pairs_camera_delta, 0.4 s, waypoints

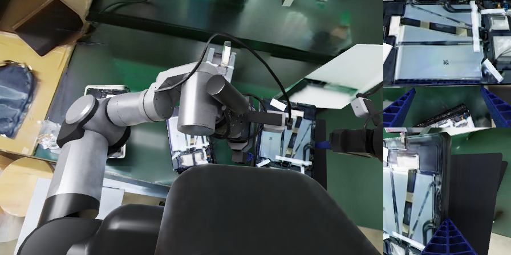R 344 48 600, -34 2 94, 93 16 33, 0. L 173 26 608, 61 29 74, -16 96 -24, 103. Camera 895, 0 -24 -97

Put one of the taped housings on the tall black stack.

R: position x=+8 y=+12 z=+5 rotation rx=-0.3 ry=-1.2 rz=+1.1 | L: position x=+30 y=+10 z=-2 rotation rx=-0.3 ry=+2.5 rz=-0.3 grip=+1
